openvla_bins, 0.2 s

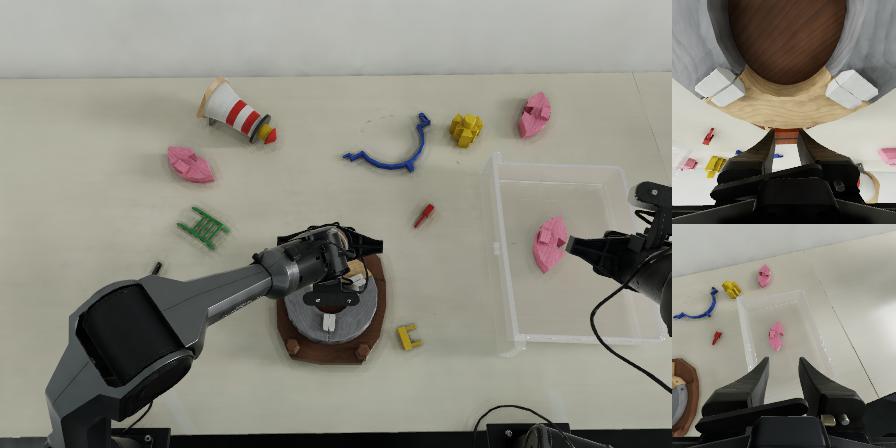R 365 35 647, 18 -14 97, 95 27 -14, 36. L -5 30 851, 6 -5 100, -100 -4 6, 26. Camera 834, 0 -42 -91

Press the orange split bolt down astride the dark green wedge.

128 128 128 128 128 128 95 128 128 129 128 126 128 36
